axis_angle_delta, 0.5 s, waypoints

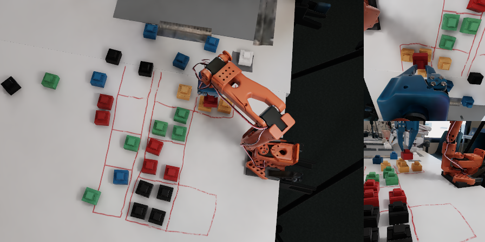R 138 -106 82, -2 -2 -100, 100 5 -2, 15. Camera 150 212 896, 4 -29 -96, -99 -15 0

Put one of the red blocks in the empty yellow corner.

position: -3.7 -4.2 -1.2; rotation: 0.28 0.15 0.95 3.3; gripper: 0.0
